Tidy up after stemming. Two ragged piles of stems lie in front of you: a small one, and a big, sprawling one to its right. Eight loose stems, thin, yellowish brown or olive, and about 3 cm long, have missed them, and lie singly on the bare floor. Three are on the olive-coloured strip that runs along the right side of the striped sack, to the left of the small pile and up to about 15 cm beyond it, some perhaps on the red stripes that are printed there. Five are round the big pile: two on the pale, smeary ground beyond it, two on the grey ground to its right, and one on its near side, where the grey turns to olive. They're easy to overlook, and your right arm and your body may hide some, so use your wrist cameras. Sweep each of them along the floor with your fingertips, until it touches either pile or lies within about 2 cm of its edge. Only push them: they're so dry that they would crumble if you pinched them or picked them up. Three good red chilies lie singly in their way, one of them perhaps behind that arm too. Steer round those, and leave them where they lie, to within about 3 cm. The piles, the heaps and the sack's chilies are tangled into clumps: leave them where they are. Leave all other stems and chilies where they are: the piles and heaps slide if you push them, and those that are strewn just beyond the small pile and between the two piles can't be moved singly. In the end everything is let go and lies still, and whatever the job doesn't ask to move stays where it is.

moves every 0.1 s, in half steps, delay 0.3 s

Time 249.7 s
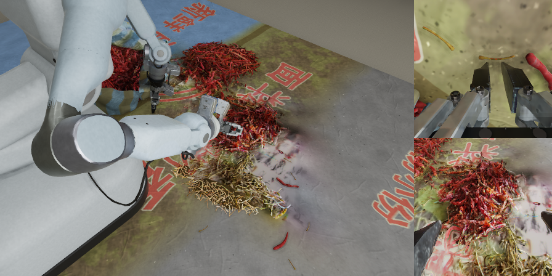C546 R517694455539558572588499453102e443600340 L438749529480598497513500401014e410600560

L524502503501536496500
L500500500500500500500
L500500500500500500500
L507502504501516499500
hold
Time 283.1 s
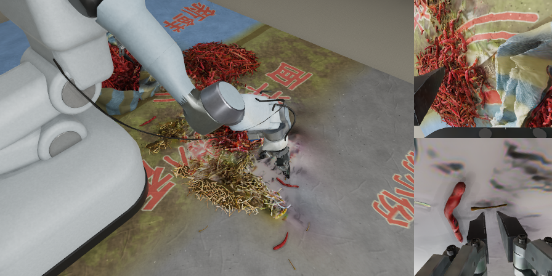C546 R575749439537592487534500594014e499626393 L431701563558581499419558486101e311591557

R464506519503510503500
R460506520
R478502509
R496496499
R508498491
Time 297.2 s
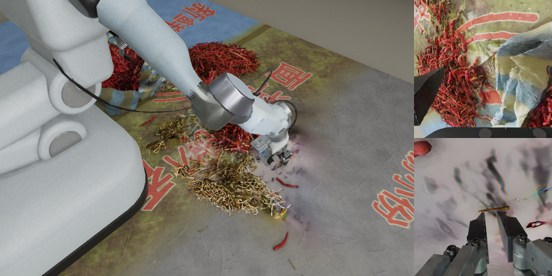C546 R575748455532593519449500586014e505619390 L431701563558581499419558486101e311591557

R485506489
R474506484
R465506479
R461506475
R458504475
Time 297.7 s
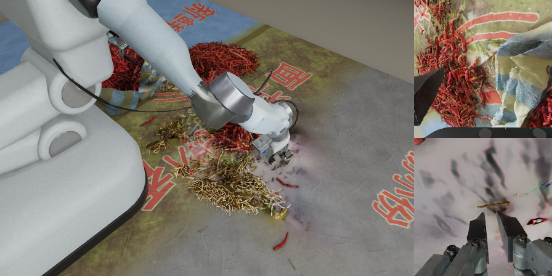C546 R575749455533592519449500586014e505619390 L431701563558581499419558486101e311591557

R459504476
R478500488
R497496500
R510498507
R519500509
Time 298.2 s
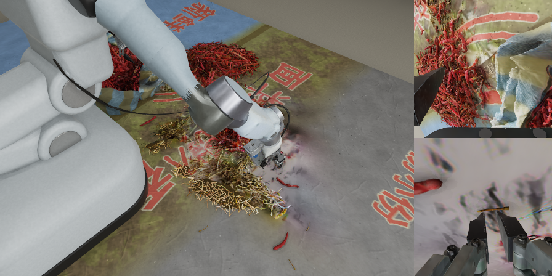C546 R568749451533593519449500586014e503617384 L431701563558581499419558486101e311591557

R510502504
R500506497
R485506489
R474504484
R462504479
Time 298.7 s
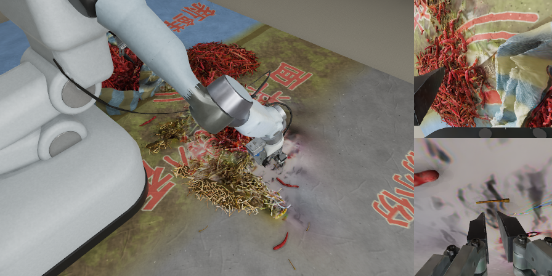C546 R570749452533593519449500586014e503617385 L431701563558581499419558486101e311591557

R459506476
R459504476
R459504476
R478500488
R499496499
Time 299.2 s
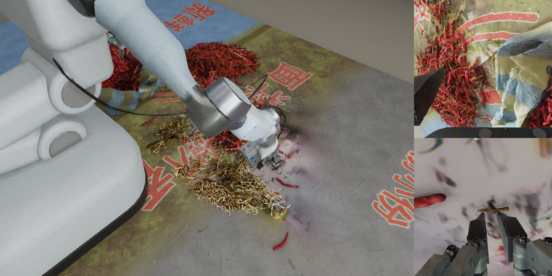C546 R563749448533592519449500586014e502616381 L431701563558581499419558486101e311591557

R512498505
R519500509
R510502507
R500504500
R485504489
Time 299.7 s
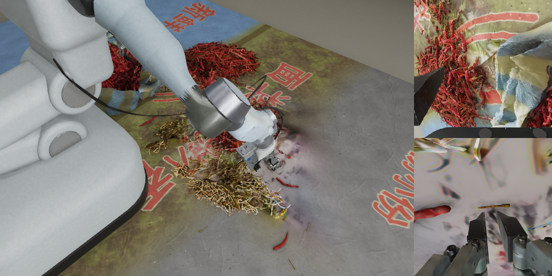C546 R563749448532593519449500586014e502615379 L431701563558581499419558486101e311591557

R474504484
R465504479
R459506476
R459504476
R459504476
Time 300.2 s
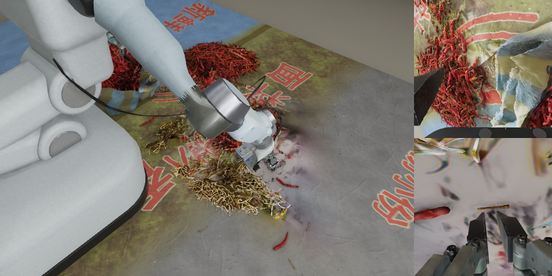C546 R560749447533592519449500586014e501615378 L431701563558581499419558486101e311591557

R478500488
R497496497
R510498504
R519498509
R512502505
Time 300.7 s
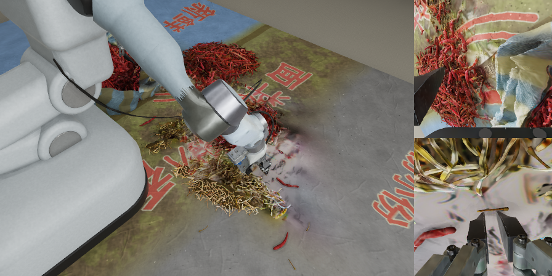C546 R554749443532593519449500586014e500613375 L431701563558581499419558486101e311591557

R501504501
R487504491
R474504484
R464504477
R459504476
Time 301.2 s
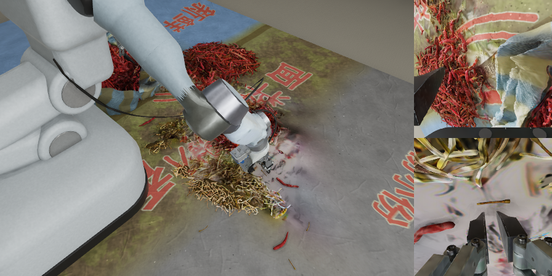C546 R556749444533592519449500586014e501613375 L431701563558581499419558486101e311591557

R459504476
R464504477
R472504483
R490500493
R503496500
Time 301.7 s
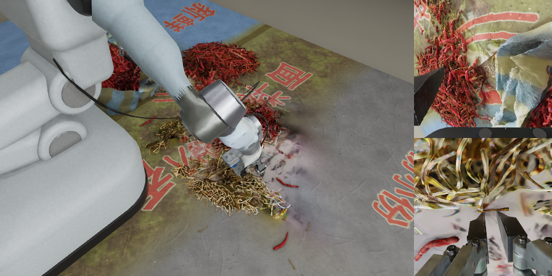C546 R549749440533592519449500586014e499611372 L431701563558581499419558486101e311591557

R509496502
R514498505
R514500505
R510502507
R506502503
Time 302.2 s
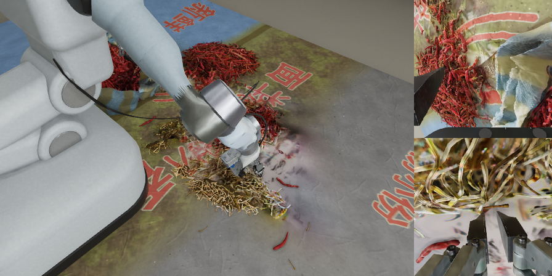C546 R549748440532593519449501586014e500610372 L431701563558581499419558486101e311591557

R500504500
hold
hold
hold
hold
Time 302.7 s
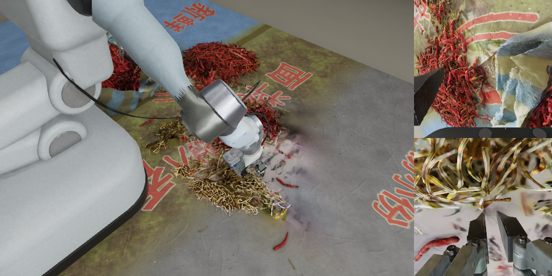C546 R551749441533593519449501586014e500611373 L431701563558581499419558486101e311591557

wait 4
R493504505
R486502509
R480502506
R477504501
R473504488
R462504479
R465504479500510503500
R472504483500518503500
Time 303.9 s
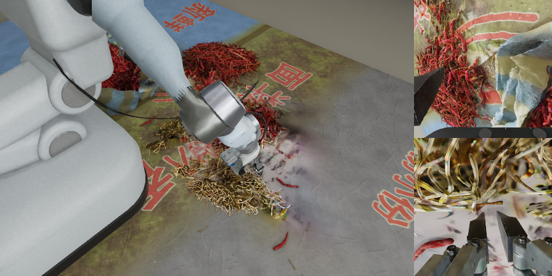C546 R548749442533592519449500586014e499611372 L431701563558581499419558486101e311591557

R477504487499520501500
R476504491499520501500
R474504493500522503500
R471504493500524503500
R484500496500514503500
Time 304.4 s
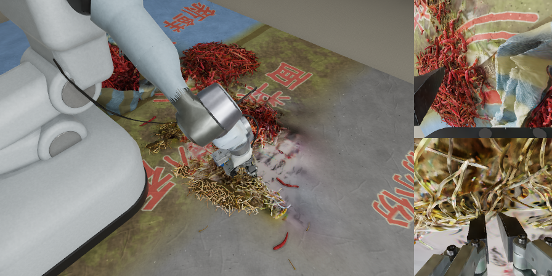C546 R543749438536592514462501593014e497612370 L431701563558581499419558486101e311591557

R496496504
R514484505
R527474509
R524480506
R510492504
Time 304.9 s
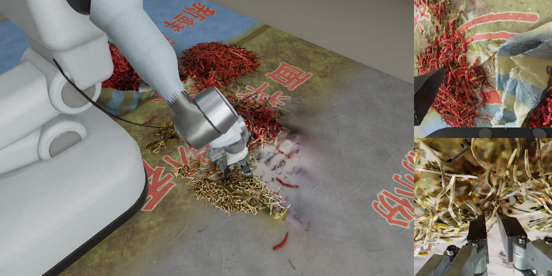C546 R541748438535593510472500596014e496613370 L431701563558581499419558486101e311591557

hold
hold
R507480498
R513464495
R538454470500514500500
R553454445500524500500
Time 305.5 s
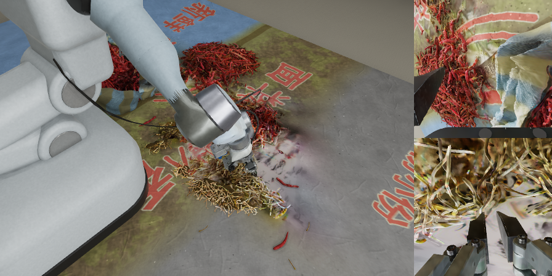C546 R544745438535593510472500596014e497610369 L431701563558581499419558486101e311591557

R572470422500530497500
R574490411499532499500
R574500402497536500500
R578496403499538499500
R578496403500538497500
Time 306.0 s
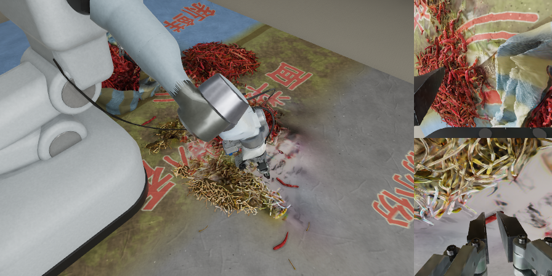C546 R557737424536593503493499600014e499603366 L431701563558581499419558486101e311591557

R578496400499538499500
R578498400499538499500
R579498405499538499500e496524513
R570514412499532499500
R566530419500530497500
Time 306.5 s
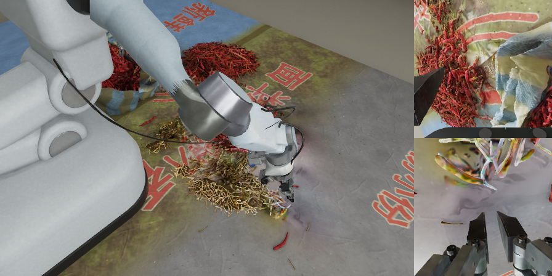C546 R577737398535593489530500596014e500605368 L431701563558581499419558486101e311591557

R539540449499520499500
R520540472499510499500
R505526491
R501508493
R503498497
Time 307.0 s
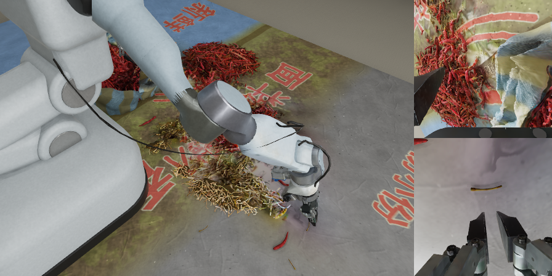C546 R587745385533593483545500589014e499612373 L431701563558581499419558486101e311591557

hold
hold
R500504500
R499510501
R494514503501498501500
R494514503
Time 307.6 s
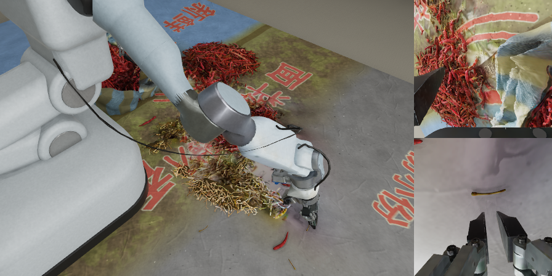C546 R588746385533593482546500589014e499615376 L431701563558581499419558486101e311591557

R494510500500498500500
R492508503
R492508503
R490508505
R481506509
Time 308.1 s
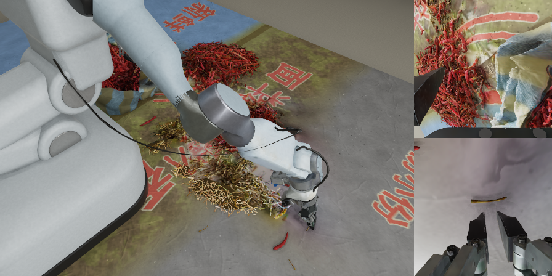C546 R586748385533593484544500590014e499616376 L431701563558581499419558486101e311591557

R472504512
R465504517
R463504520
R460504520
R460504520
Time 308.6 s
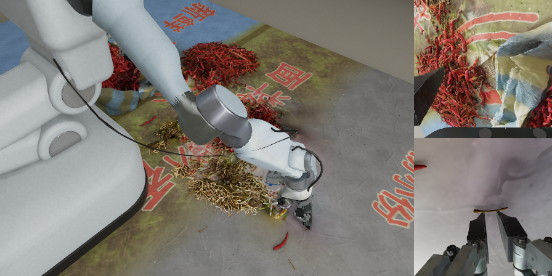C546 R583748387534592483545500590014e498615374 L431701563558581499419558486101e311591557

R461504519
R463504520
R481498509
R499494501
R512496492
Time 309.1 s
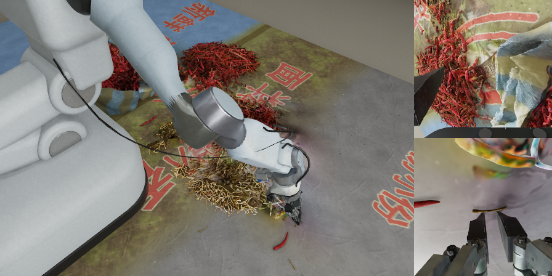C546 R575749391534592483544500590014e496614371 L431701563558581499419558486101e311591557

R521500489
R514502494
R499506501
R485506508
R478504509
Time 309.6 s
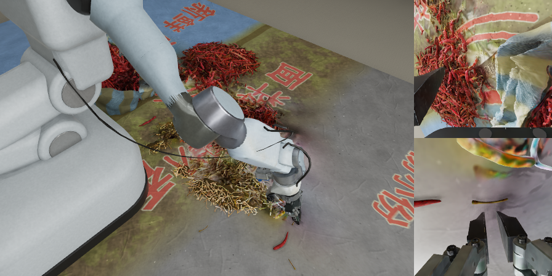C546 R576748390533593484544500590014e496613370 L431701563558581499419558486101e311591557

R471504514
R467504516
R465504517
R464504516
R463504517
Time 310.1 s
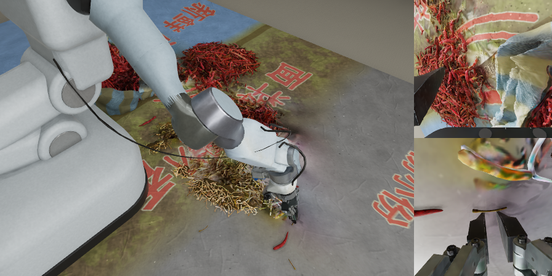C546 R572749392534592483544500590014e495613369 L431701563558581499419558486101e311591557

R463504517
R464504516
R465502514
R475502510
R493498502
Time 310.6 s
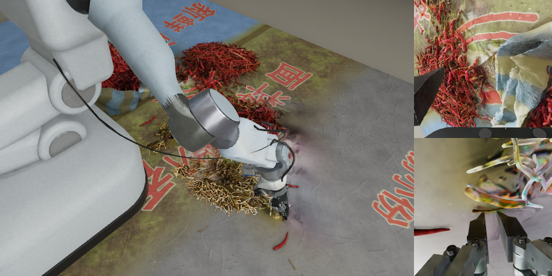C546 R565749396534592483544500590014e494612367 L431701563558581499419558486101e311591557

R507494495
R512496492
R517498491
R517500494
R514500497
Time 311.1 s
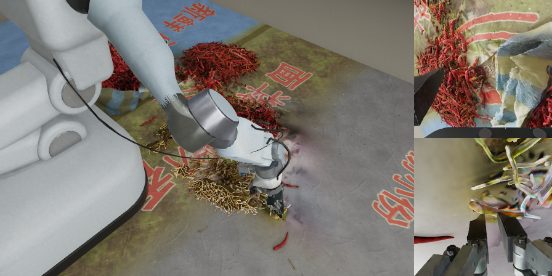C546 R563748396533593484544500590014e494612367 L431701563558581499419558486101e311591557

R506502500
R500506500
R499504501
hold
hold
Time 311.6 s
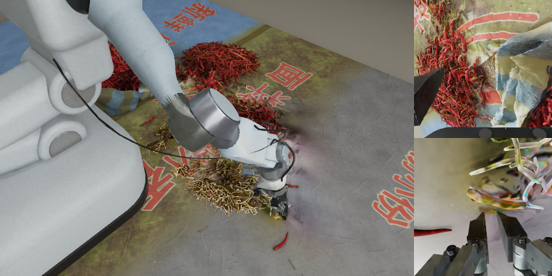C546 R566749395533593484544500590014e494612368 L431701563558581499419558486101e311591557

hold
R499500501
R499498501
R500496497500516500500
R501496493500532500500
R503496497501536499500
R503496497500536500500
R497498497500538500500
R497496500501538499500
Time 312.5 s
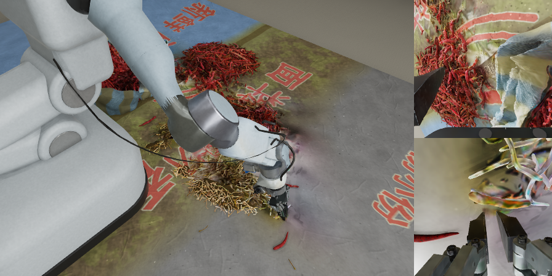C546 R565748394530593478560500580014e494615369 L431701563558581499419558486101e311591557

R497500500501522499500
R501500501501506499500
R497502503
R496504504
R489504515
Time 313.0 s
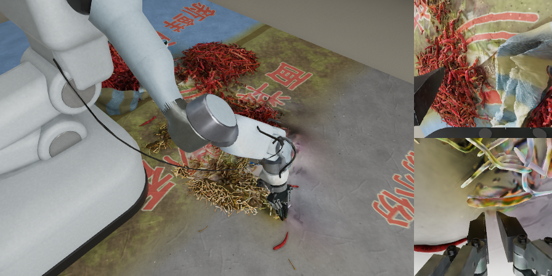C546 R564749394524593472576500565014e493619372 L431701563558581499419558486101e311591557

R483504522
R476504529
R471504528
R470504530
R470504530
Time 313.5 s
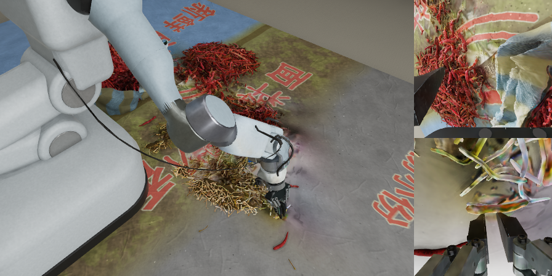C546 R562749396525593471577499564014e492620373 L431701563558581499419558486101e311591557

R469504531
R470504530
R474504525
R477502519
R488498508
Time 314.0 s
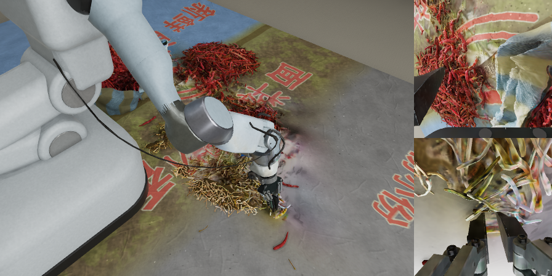C546 R556749403525593471577499564014e491621373 L431701563558581499419558486101e311591557

R497494497
R509484484
R520476475
R516480482
R505492494
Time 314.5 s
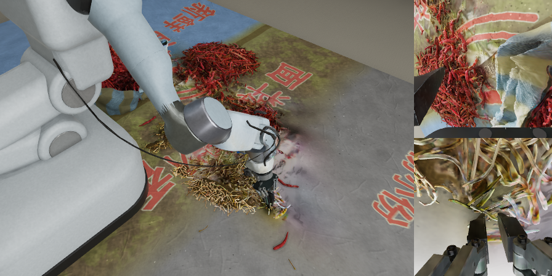C546 R554748404524593472576500565014e491620372 L431701563558581499419558486101e311591557

hold
hold
hold
R504480493499498501500
R508462486499496501500
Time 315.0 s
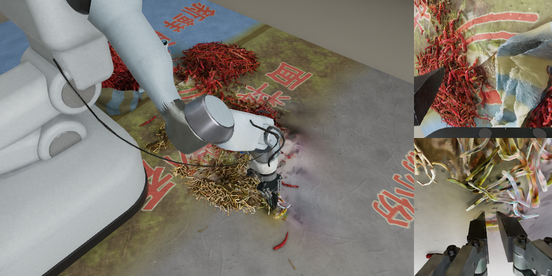C546 R556746402524593472576500565014e492616369 L431701563558581499419558486101e311591557

R522456458503474500500
R521458435503452503500
R519474409499442504500
R519492409502436504500
R515500397500436506500
R514500390496436507500
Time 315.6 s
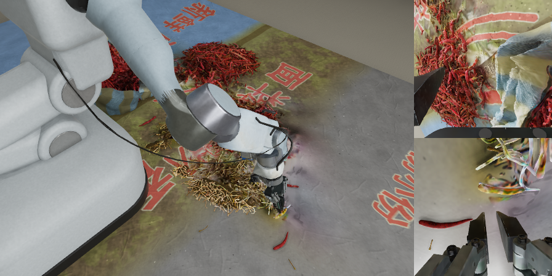C546 R561737392530594483553499585014e495602361 L431701563558581499419558486101e311591557

R517500390495436506500
R519502390496436504500
R520516393496442504500
R520530399493450505500
R516540436496472502500
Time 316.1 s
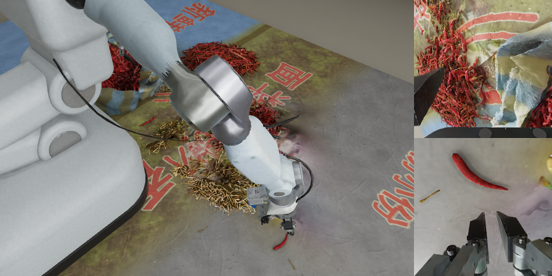C546 R566737370530595504493498600014e497590357 L431701563558581499419558486101e311591557

R516542465497490500500
R509524490
R505504494
R505496494
R503498497
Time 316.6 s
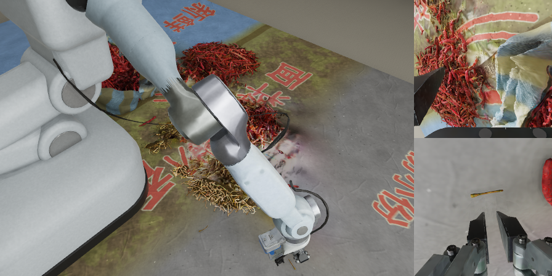C546 R568746357525596509468500595014e496599360 L431701563558581499419558486101e311591557

hold
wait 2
R500504500
R499510499
R496514499
R493514499
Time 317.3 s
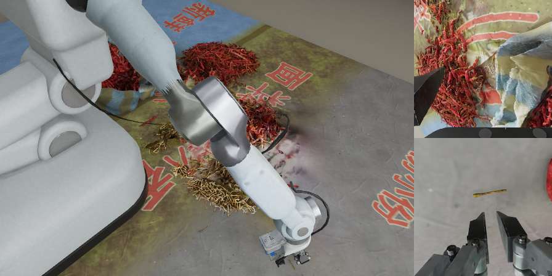C546 R569746357526596508468500595014e496601361 L431701563558581499419558486101e311591557

R493510499
R493508499
R491508498
R489508498
R479508494
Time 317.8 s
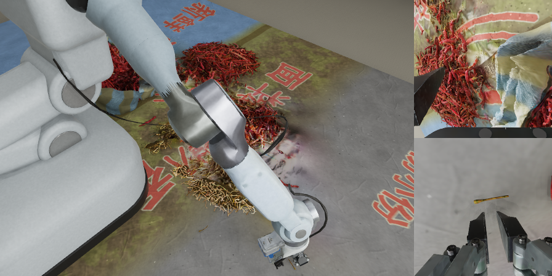C546 R568748356526596508468500595014e495602361 L431701563558581499419558486101e311591557

R471506493
R467504491501512501500
R467504491500522503500
R470506497500526503500
R473506500500530503500
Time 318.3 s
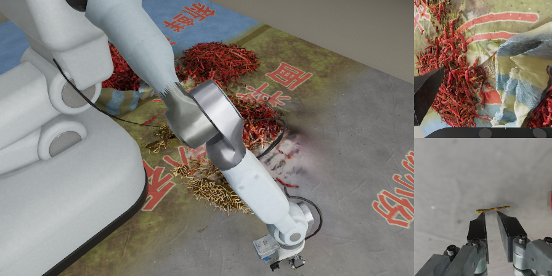C546 R564749355527596508472500596014e494601360 L431701563558581499419558486101e311591557

R472506501500530503500
R470506503502530504500
R472506504502530504500
R471506505502528504500
R483502506502514504500
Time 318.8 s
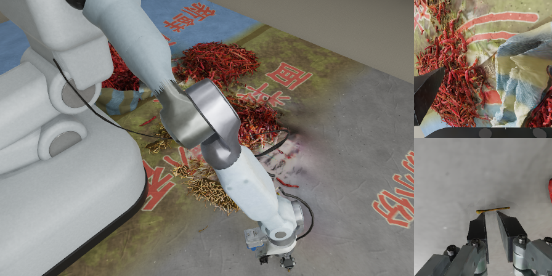C546 R561748353528596500499500600014e492599357 L431701563558581499419558486101e311591557

R496498504
R509500502
R518502501
R511506500
R497508500
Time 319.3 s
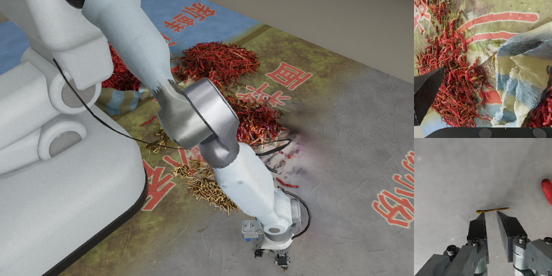C546 R559748354526597497511500599014e492598356 L431701563558581499419558486101e311591557

R480508501
R470504503
R469504504499514501500
R473504505500526503500
R476504511501530501500
